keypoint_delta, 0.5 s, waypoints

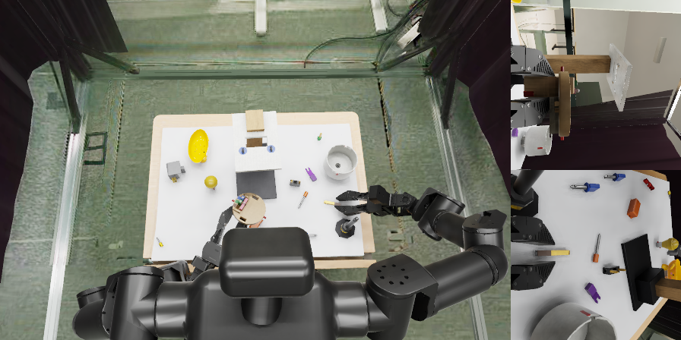R 305 1309 343, -69 70 16, 21 0 98, 25. L -41 1161 280, 47 -18 86, 88 2 -47, 28. Camera 1334, 1 94 34, 100 -1 0

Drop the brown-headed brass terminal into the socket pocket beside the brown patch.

R497505501499500500499500500 L500500500488500506513500493
